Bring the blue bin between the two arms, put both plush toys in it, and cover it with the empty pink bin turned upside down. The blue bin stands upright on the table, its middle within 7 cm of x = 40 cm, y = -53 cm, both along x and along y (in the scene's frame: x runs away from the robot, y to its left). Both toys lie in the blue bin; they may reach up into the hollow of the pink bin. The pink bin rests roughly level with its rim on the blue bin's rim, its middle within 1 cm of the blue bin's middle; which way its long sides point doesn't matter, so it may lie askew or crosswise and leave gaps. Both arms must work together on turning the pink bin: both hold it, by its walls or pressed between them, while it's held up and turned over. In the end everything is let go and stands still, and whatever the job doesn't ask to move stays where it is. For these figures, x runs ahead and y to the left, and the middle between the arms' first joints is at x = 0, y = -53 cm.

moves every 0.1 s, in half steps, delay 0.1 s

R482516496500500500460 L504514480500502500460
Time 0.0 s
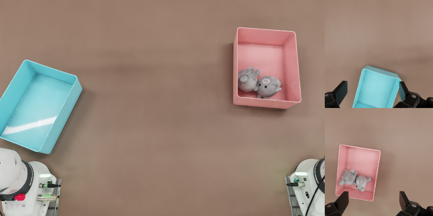C570 R636645407496600497600504507086e638590290 L387647412496600500600504493086e376592295

R462530494500502498460 L510530460500502500460
R428558487500504498460 L519554426500506500460
R402578483502506496470 L527570394502508500470
R382596477504508496486 L536582366504510500487
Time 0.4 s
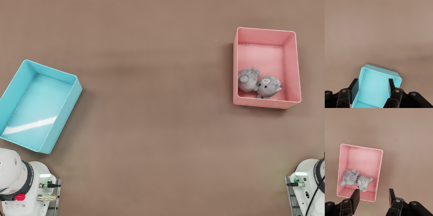C570 R629652407497600496600503506045e637590290 L388654407495600498599505491045e376591289

R376602469504508494493 L538590348506512500494
R376602461504510492500 L536596338506514500500
R380600459506510492500 L534598336506516500500
R384598461506510490500 L532600338506516500500
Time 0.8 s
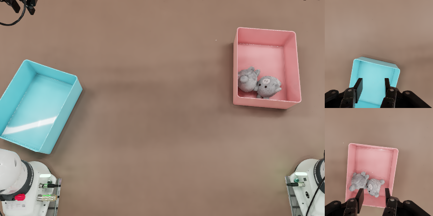C570 R610666405498600495600502503038e635590290 L394666390494600498599505486039e377590274

R386598463508510490500 L532600342506518500500
R386600467506510490500 L530598346506518500500
R386602473506510490500 L530598348508518500500
R392614481504510490500 L528604360508518498500
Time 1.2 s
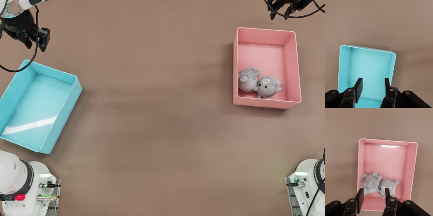C570 R588684398502600497600498497038e631591291 L400684366492600498597507477039e375592254

R398624487504510490500 L528612368508518498500
R420634493504510492500 L519622394508516498500
R440640497504510494500 L515630416508514498500
R466622500504508494500 L507616448506510498500
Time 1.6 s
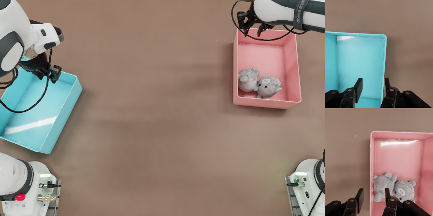C570 R574703395506600498600494493038e627593299 L404703349492600500595508470039e372596243

R484602502504506496500 L504600468504508498500
R494560504504504496500 L504560484
R498526504 L508530494
L512510500
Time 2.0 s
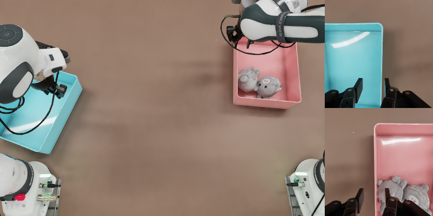C570 R572717395507600497599492491038e624595306 L402715345492600502594509467039e371596242

R500492502 L514500502
R500492502 L514500500
R500492500 L512500500
R500492498 L508500500
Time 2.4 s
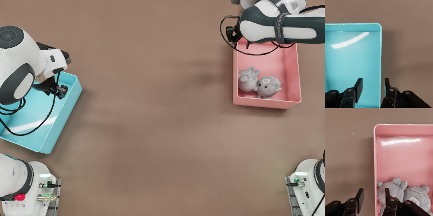C570 R572717396508600498599492490038e624596306 L404715345492600502594508467039e372596242

R502494496
R504494496
R504498496
R504500496
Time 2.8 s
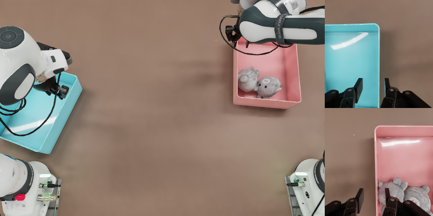C570 R571716396508600499599492490038e624595306 L404716345493600502594508466039e371596243

R504502496
R502502498
hold
hold
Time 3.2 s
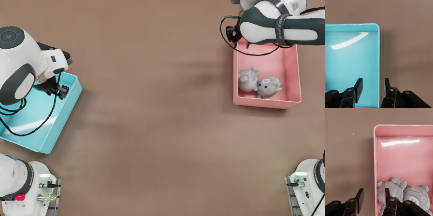C570 R572716395508600499599492490038e624595305 L404716345493600502594508466039e372596244

hold
R504524498 L500524500
R506548494 L500548500
R508580492 L498580498
R508604494 L494606494
R508616500 L490616494
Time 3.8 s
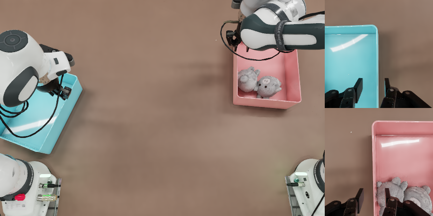C570 R573721394508600500599492490038e624596306 L405721346494600504594507465039e373594248

R506622504 L486616494
R504610508 L484602498498494504500
R500600510 L484590498498494504500
R500588512 L484578500500496504500
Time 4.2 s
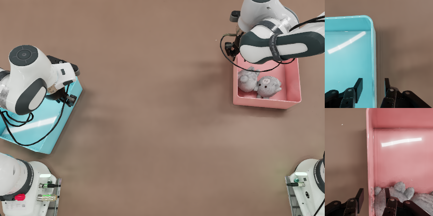C570 R575738392508600500599492490038e622599314 L405739346494600502594506465039e379590266

R498580510 L486572500
R498558510 L488550498
R496538510 L490530496
R496522510 L492512498
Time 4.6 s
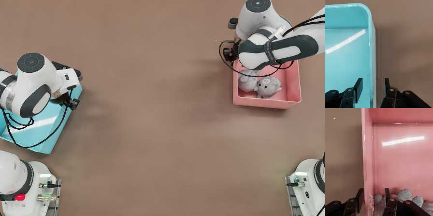C570 R575746392508600499599492490038e620602319 L404747346494600502594506465039e381590279

R496514512 L492500502504498504500
R496512512 L492494502504498504500
R496512512 L492494500
R496512510 L492494500
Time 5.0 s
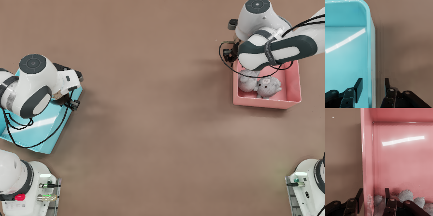C570 R575747392508600499599492490038e620603319 L404748346494600502594506466039e382590281

R496512510 L492494500
R496510506 L492494500
R498506504 L494496498
L494496496
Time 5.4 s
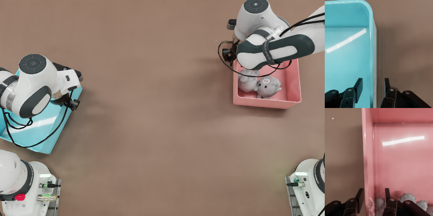C570 R575749394508600499599492490038e619604321 L403748346493600502594507467039e382590281

L496498494
R500496498 L496500494
R502496498 L498500496
R502496498
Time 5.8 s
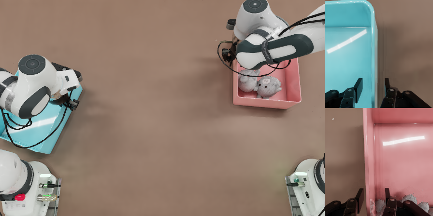C570 R574749394508600499599492490038e619604321 L403748346493600503594508466039e382590280

R502496498
R502496498
R502496498
R502496498
R502496498
R502496498500498500462 L502500498500500500461
R502494498500498500462 L502500498500500500461
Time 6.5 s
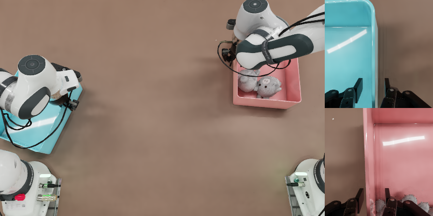C570 R574749394508600499599492490037e619604321 L403748346493600503594508466038e382590280

R502494498500498500463 L504498498500500500462
R502494498500498500479 L504498498500500500479
R502492496500498500495 L504496498500500500495
R502492496 L504494498
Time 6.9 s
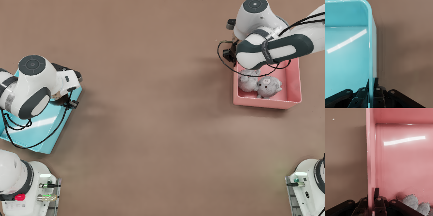C570 R574749394508600499599492490003e619604321 L403748346493600503594508466003e382590279

R496468502500496500500 L516468498500502500500
R490446508500492500500 L528444496500504500500
R484444512500468500497 L582440495500522500497
R482452512498446500497 L628446497502538498497
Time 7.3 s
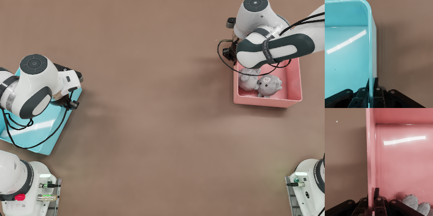C570 R573745395508600501600492495003e619603320 L405744344491600502593509465003e382590276

R480468514496432500497 L668464494502556496497
R482482516496426500497 L688482490498566496497
R484492520496422498497 L694496486494574496497
R484494524498422498497 L694506488492580498497
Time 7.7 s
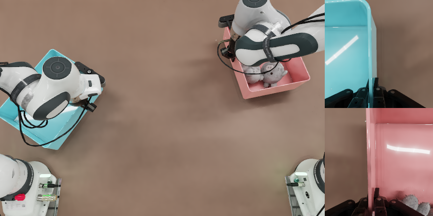C570 R570741396507600503595492531003e620602318 L429738342492599509578512439003e383590273

R480498526498422500497 L692512492490582498497
R476500530498422500497 L690516494488582498497
R474504532498420502497 L690518494488582498497
R470508534498420502497 L690518492488584500497
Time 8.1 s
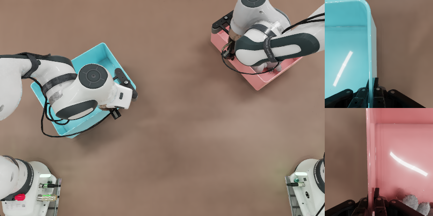C570 R569739397507600505574491567003e621602318 L455738340495599512547513413003e389591284

R468510536500420504497 L694516492488582500497
R466512538500422504497 L700516490488582500497
R464512540500422504497 L704516490490578500497
R462510542500422504497 L706518490490574500497
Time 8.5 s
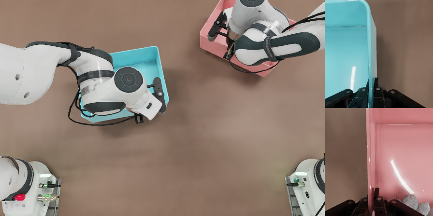C570 R566739400506600507541491591003e622603320 L481737338499599512508512401003e398597298

R458512542498422506497 L686524492490562500497
R457516544498422506497 L668528494490552500497
R464534540500446506497 L618548501492534500497
R470552534500470506497 L574566507492520500497
